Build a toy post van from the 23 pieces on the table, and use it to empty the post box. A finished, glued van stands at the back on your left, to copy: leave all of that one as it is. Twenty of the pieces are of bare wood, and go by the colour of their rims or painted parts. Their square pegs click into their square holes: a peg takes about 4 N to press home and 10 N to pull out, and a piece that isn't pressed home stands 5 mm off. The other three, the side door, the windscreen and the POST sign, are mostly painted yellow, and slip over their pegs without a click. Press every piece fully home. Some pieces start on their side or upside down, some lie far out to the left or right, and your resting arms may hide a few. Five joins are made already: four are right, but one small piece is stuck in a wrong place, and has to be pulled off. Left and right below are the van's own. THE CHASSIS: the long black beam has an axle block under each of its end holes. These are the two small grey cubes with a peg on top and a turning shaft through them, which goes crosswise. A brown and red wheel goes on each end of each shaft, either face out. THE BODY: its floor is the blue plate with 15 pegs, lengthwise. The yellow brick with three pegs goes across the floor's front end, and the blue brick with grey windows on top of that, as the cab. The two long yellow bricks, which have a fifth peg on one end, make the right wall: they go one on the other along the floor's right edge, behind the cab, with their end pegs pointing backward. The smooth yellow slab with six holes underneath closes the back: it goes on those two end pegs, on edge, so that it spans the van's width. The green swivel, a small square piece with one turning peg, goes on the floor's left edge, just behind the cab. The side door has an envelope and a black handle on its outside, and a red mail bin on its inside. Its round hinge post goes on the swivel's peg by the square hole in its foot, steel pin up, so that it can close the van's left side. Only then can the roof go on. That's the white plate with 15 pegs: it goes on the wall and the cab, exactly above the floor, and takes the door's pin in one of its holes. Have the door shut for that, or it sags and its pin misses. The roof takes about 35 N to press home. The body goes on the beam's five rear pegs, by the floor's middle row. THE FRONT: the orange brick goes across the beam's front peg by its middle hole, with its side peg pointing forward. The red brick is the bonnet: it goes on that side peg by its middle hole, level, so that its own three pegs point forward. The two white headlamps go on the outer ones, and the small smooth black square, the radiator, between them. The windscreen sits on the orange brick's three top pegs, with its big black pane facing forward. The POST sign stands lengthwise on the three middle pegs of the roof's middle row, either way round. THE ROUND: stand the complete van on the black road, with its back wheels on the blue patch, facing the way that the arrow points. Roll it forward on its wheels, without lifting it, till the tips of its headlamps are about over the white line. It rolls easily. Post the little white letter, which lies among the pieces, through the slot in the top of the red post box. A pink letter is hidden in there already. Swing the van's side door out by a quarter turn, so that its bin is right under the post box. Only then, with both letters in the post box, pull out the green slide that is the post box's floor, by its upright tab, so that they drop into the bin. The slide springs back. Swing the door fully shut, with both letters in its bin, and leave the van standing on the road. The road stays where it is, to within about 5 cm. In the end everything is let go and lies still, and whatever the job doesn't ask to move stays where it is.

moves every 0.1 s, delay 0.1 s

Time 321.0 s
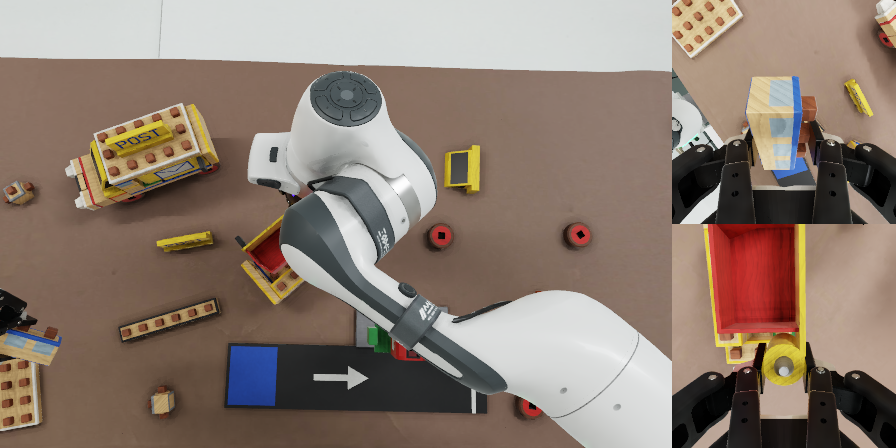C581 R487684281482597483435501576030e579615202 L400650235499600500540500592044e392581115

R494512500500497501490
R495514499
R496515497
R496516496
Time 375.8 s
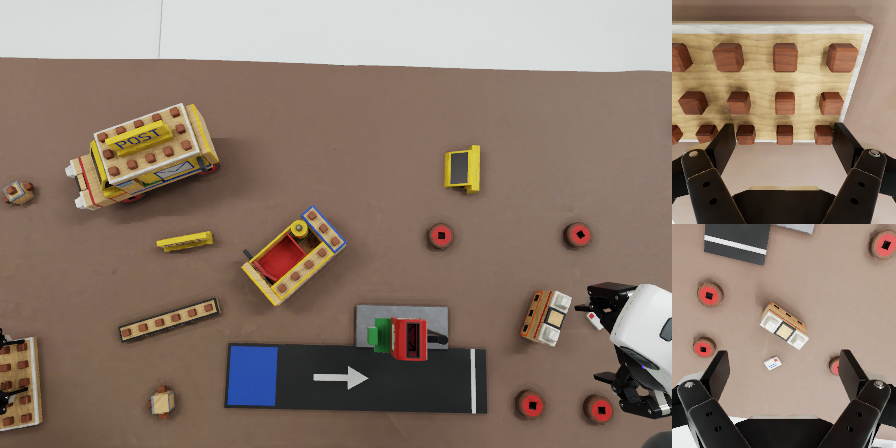C581 R588650234500600500480500598087e589582114 L359718215525597504483501598084e391578136

hold
L500499500501500500460
L500498500501500500460
L500499500501500500460
L501499500500500500460
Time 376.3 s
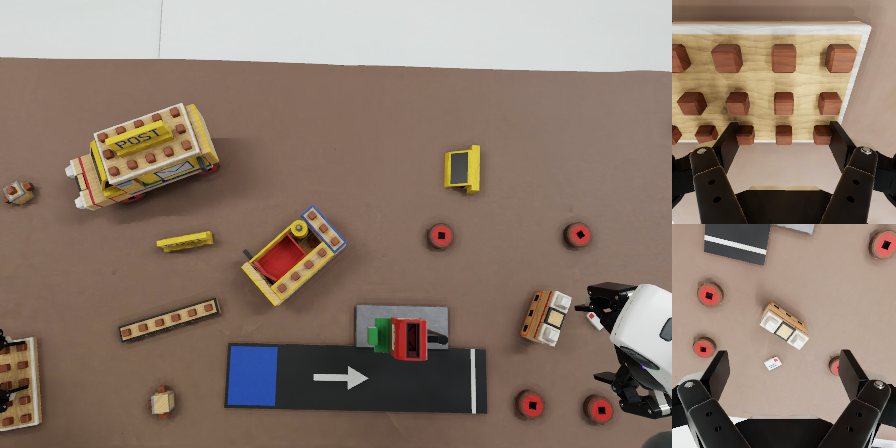C581 R588650234500600500480500598087e589582114 L358718216525597504483500598078e391578136

L501499500500500500460
L501499500500500500460
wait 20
L500489499
L501479500
L515468504
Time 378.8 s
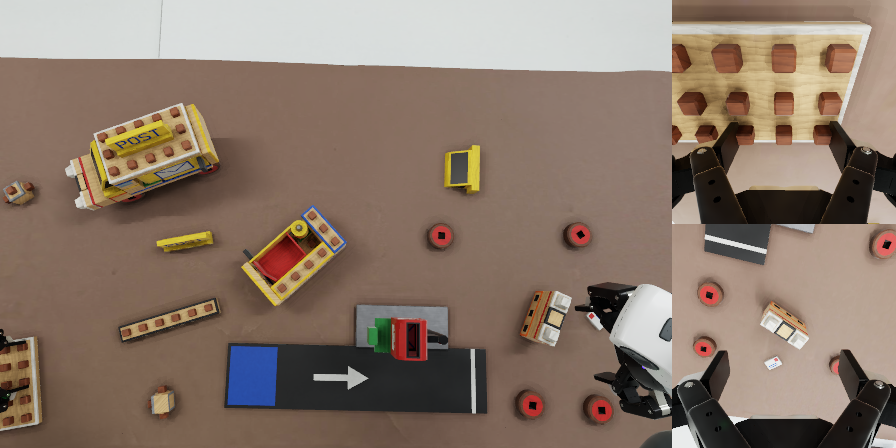C581 R588650234500600500480500598087e589582114 L359716216526597505483500599078e392579133

L526461509500501501490
L535465512500503502490
L538472512500505502490
L540481511499506502490
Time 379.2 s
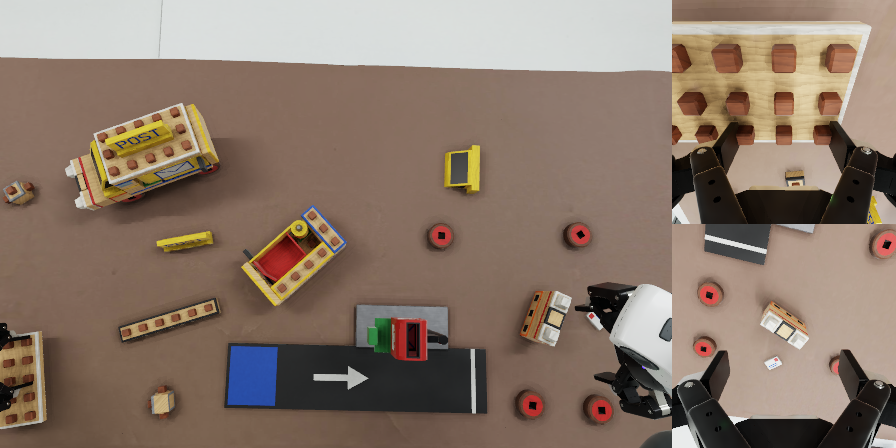C581 R588650234500600500480500598087e589582114 L368707220526597505485499599078e394579127

L529490507499505501490
L530493508499506501490
L532494509499506501490
L539492512499507501490
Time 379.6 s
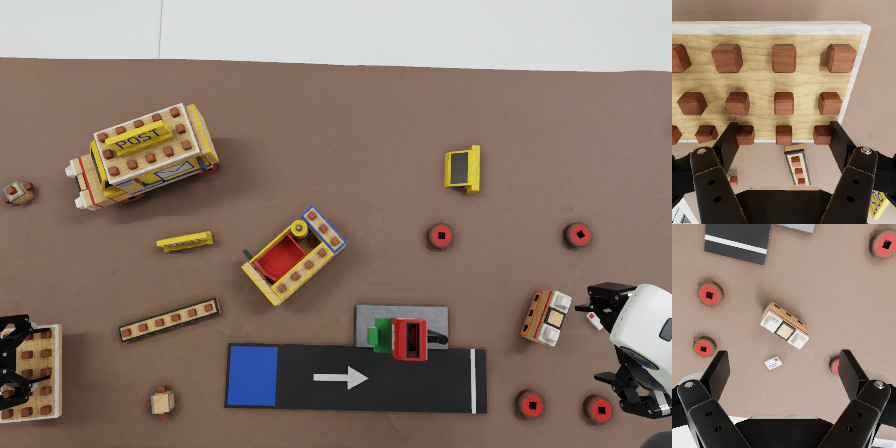C581 R588650234500600500480500598087e589582114 L378704223524597504492498600078e396579123

L532493510499505500490
L534492512499506500490
L536491514499507499490
L542489517499508499490
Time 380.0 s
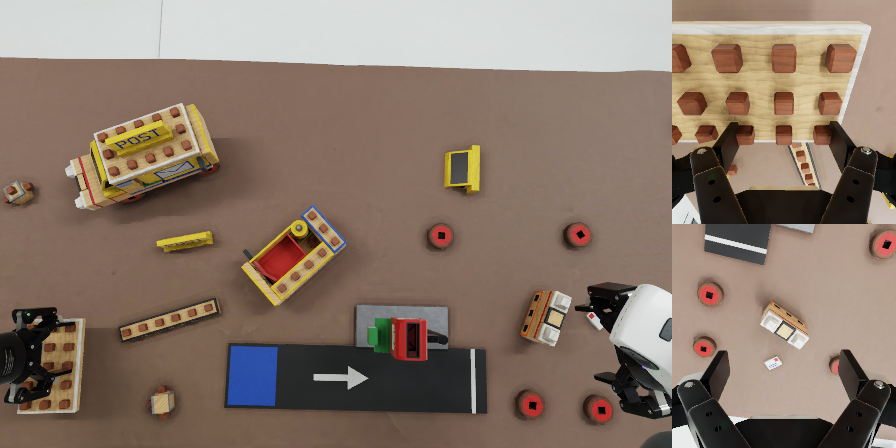C581 R588650234500600500480500598087e589582114 L388702226522597501500499600078e396579123

L533490515499506499490
L534491515498506499490
L536492516498507499490
L541492519498509499490
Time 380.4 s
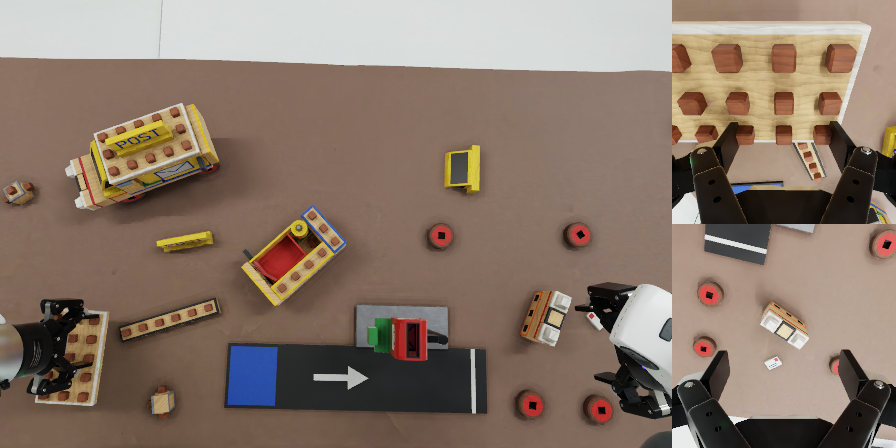C581 R588650234500600500480500598087e589582114 L399700229522598501508498600078e396579124

L533495517498507499490
L535497518497508499490
L536499520496508499490
L542499523496510500490
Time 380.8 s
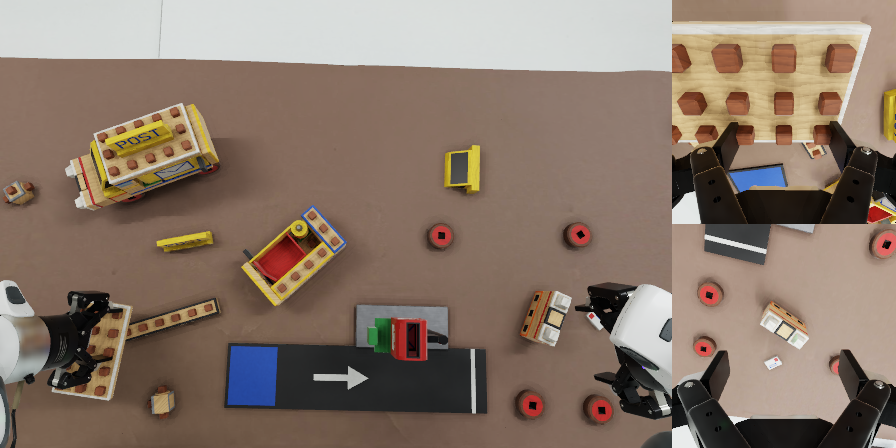C581 R588650234500600500480500598087e589582114 L410696232522598500517496598078e397579125

L533501521496508500490
L535502522495508500490
L538502522495509499490
L543500524495511499490
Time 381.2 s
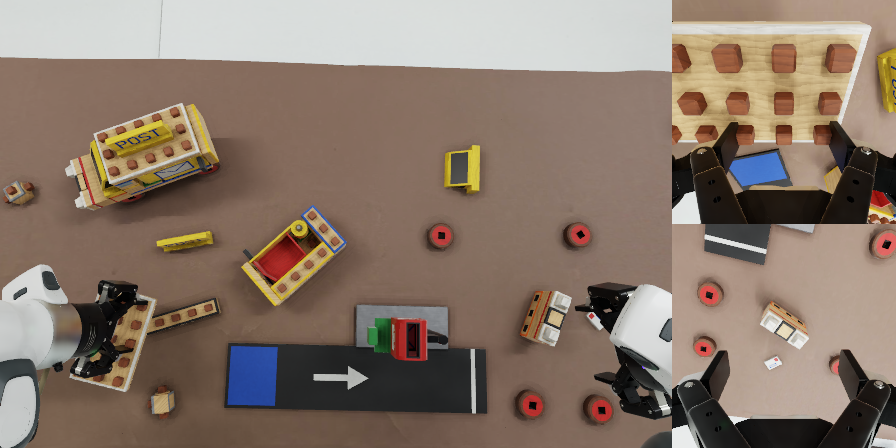C581 R588650234500600500480500598087e589582114 L420694236521598498527497596078e398578130

L535502521496509499490
L537502522496509499490
L539503522496510499490
L544501524496512499490
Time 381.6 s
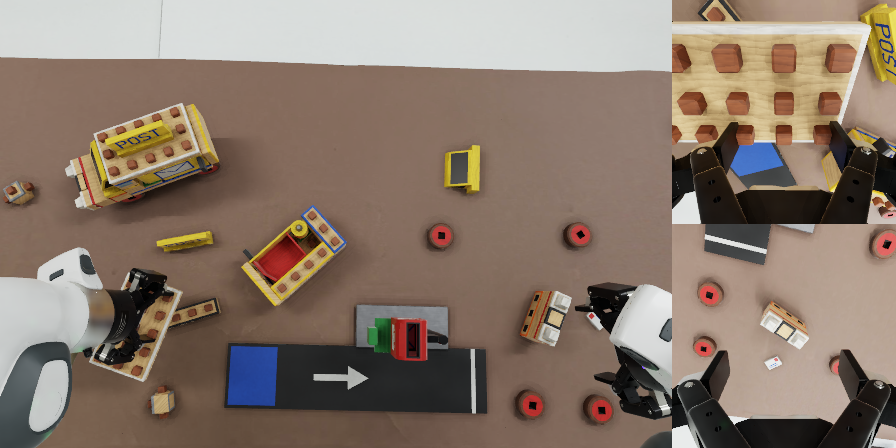C581 R588650234500600500480500598087e589582114 L431692240520598495536497593078e399578136

L536503521496510499490
L537504522495510498490
L539504523495511498490
L544503524495512498490
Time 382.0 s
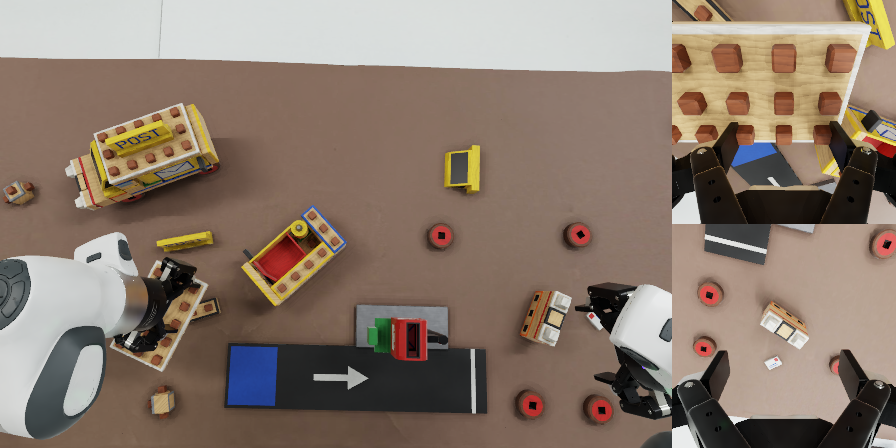C581 R588650234500600500480500598087e589582114 L442690244519598493544498590078e402578142

L537504521496510498490
L539505522496511498490
L540505523496511498490
L545504524496512498490
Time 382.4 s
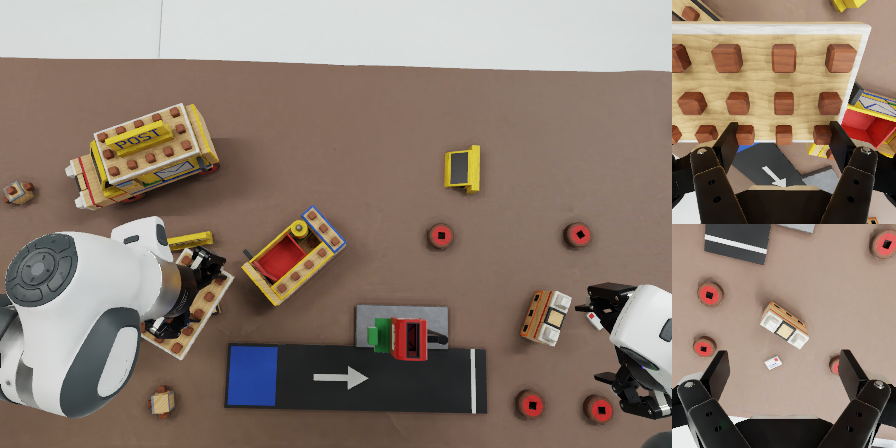C581 R588650234500600500480500598087e589582114 L454687249518598491553498585078e405579149

L537506521496510498490
L538506522495510498490
L540507523495511498490
L545505525496512498490
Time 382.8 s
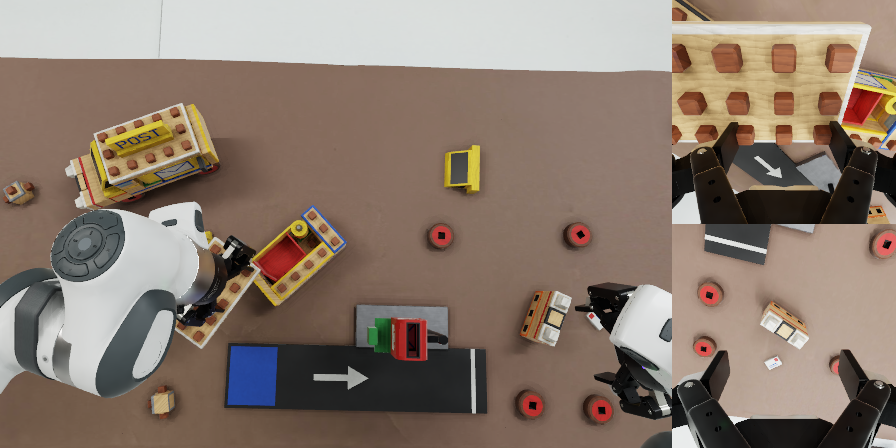C581 R588650234500600500480500598087e589582114 L463685252518598489559498581078e408580155

L537507522496510499490
L538508523496509499490
L539509524496509499490
L543509526496510499490
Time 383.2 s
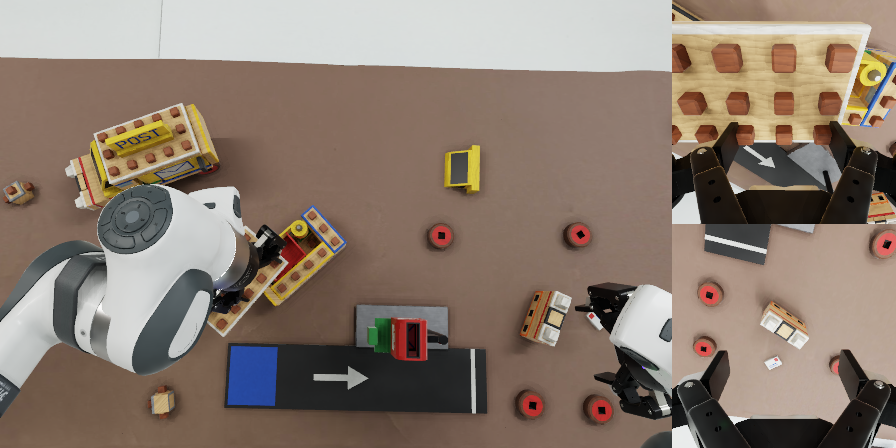C581 R588650234500600500480500598087e589582114 L475683256519597487565498576078e412582161

L535510523496509500490
L536513524496508500490
L535516524497508501490
L534517524497507501490
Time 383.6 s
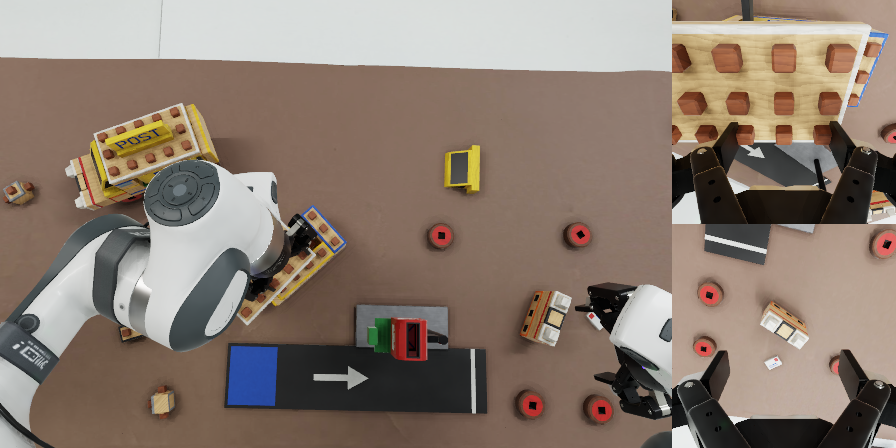C581 R588650234500600500480500598087e589582114 L487681260520597484570497571078e417586169

L528517521497506501490
L523521520497505502490
L517524518498503502490
L514525516498502502490
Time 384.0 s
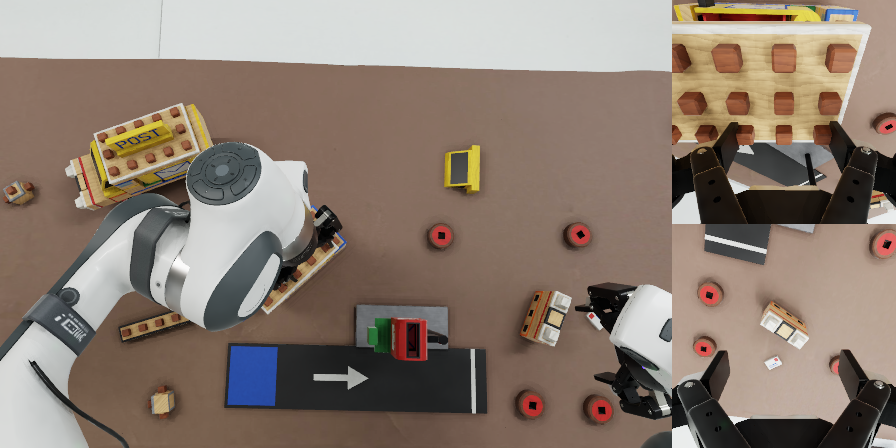C581 R588650234500600500480500598087e589582114 L494682263520597483573497569078e420589174

L512525514498502502490
L509523513498501502490
L506523512498501502490
L504524511
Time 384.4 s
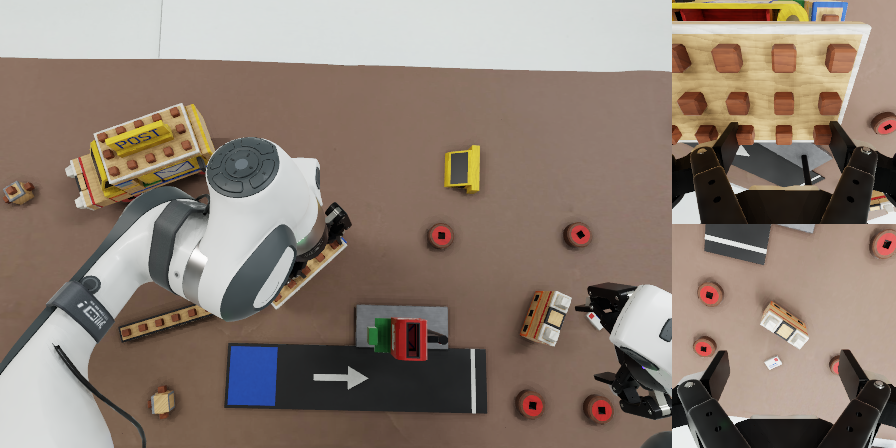C581 R588650234500600500480500598087e589582114 L498685264519597482574497568078e422591177

L502526511
L502527510
L502525511
L502522511
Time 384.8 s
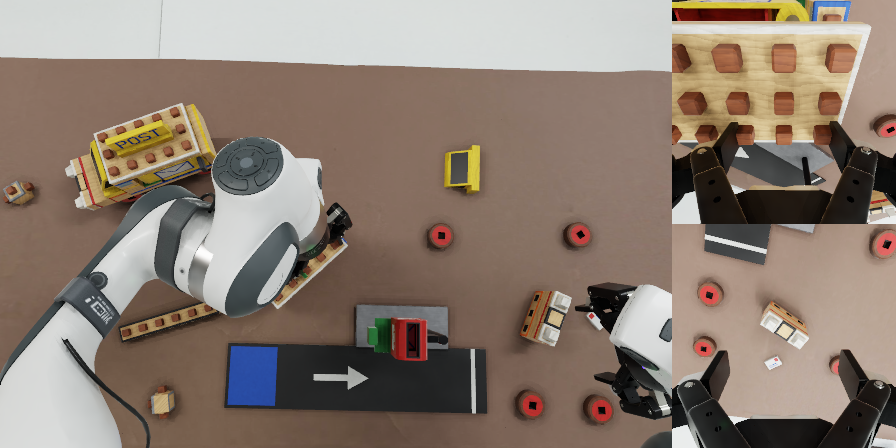C581 R588650234500600500480500598087e589582114 L498687264519596481574499568078e423592178

L502520511
L502519511
L502518511
L502518511
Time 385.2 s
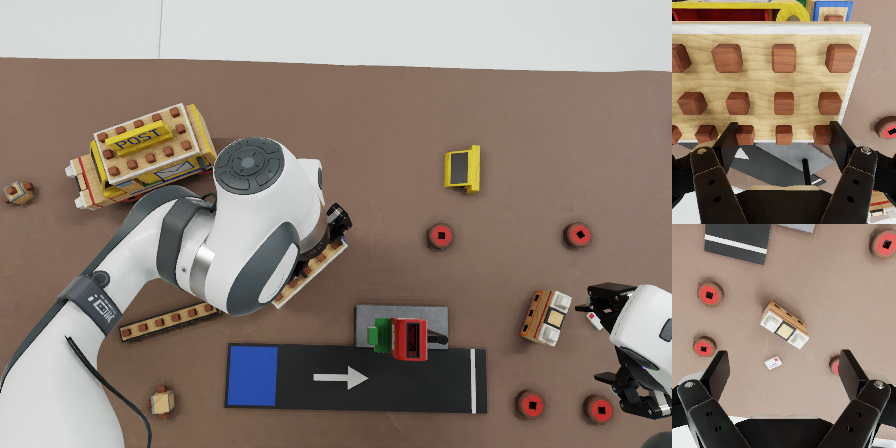C581 R588650234500600500480500598087e589582114 L498688265519596481574499568078e423593179

L502517510
L502514507
L502508505
L501502502
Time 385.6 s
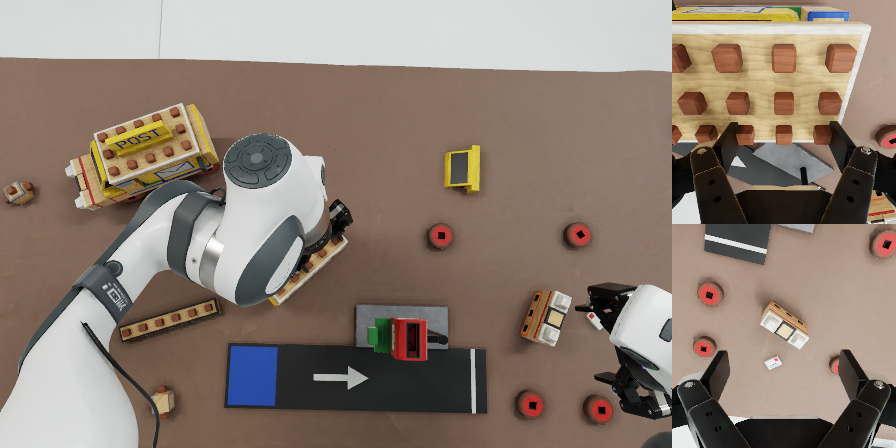C581 R588650234500600500480500598087e589582114 L498693267518597481574500567078e424595182

L500497500
L499496498
L498496496
L498498496
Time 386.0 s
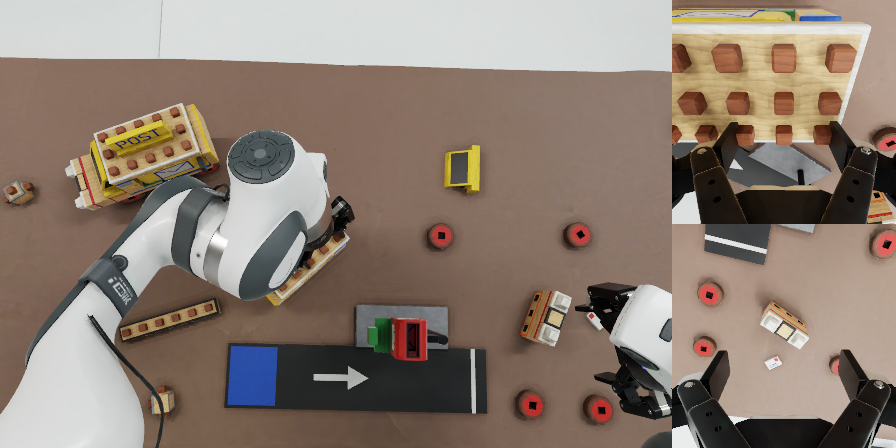C581 R588650234500600500480500598087e589582114 L499693268518597481574499567078e425596183

L497498495
L497498496
L497498496
L497498496
L497498496
L497499496
L497499497
L498500498
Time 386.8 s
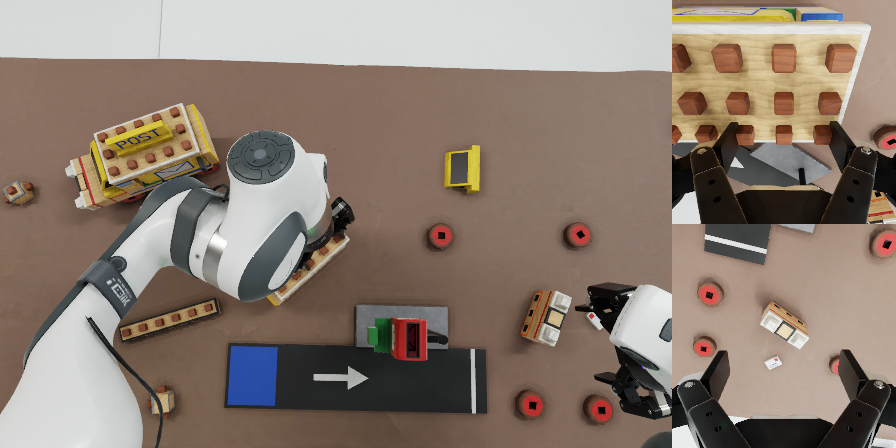C581 R588650234500600500480500598087e589582114 L499692268518597481574500567078e425596182

hold
hold
hold
hold
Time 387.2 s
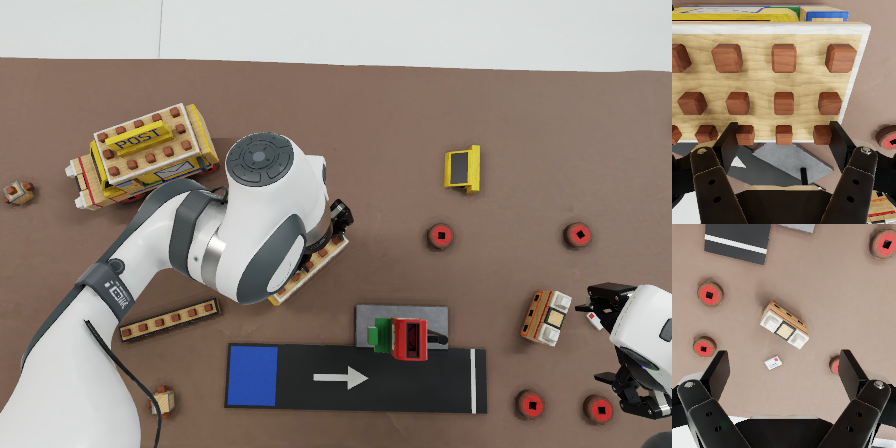C581 R588650234500600500480500598087e589582114 L498692267517597481574500567078e424595182

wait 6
L500502501
L499503501
L499504501
L499505502
L500505502
L500505502
L501505503
L501504503
L501504503
L502504503
L502505503
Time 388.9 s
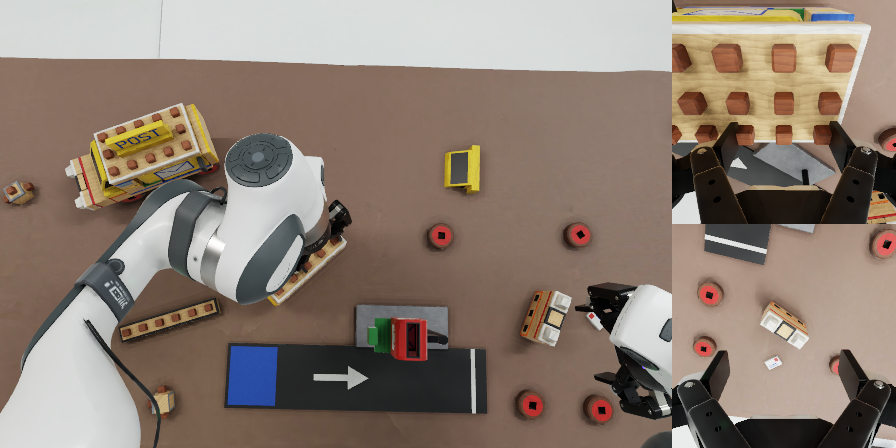C581 R588650234500600500480500598087e589582114 L498693267517597480574501567078e424595182

L502505503
L501504502
L501504502
L502504502
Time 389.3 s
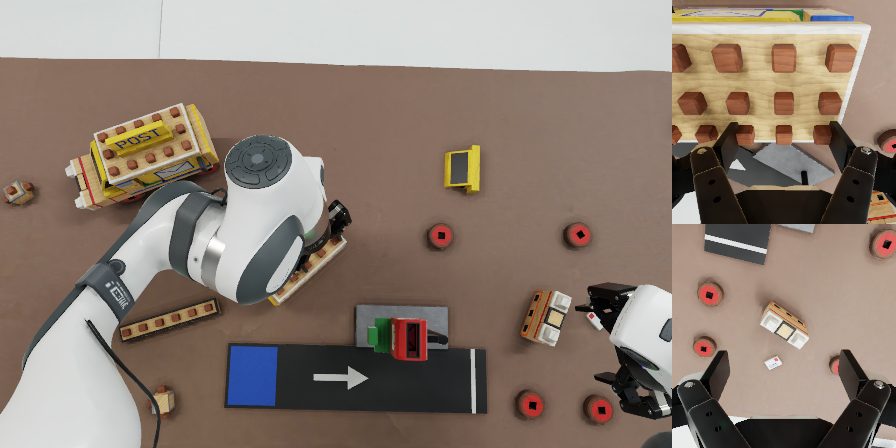C581 R588650234500600500480500598087e589582114 L498693267517597481574500568078e424595182

L502504502
L502504502
L502504502
L502504502
L502504502
L502503502
L502502501
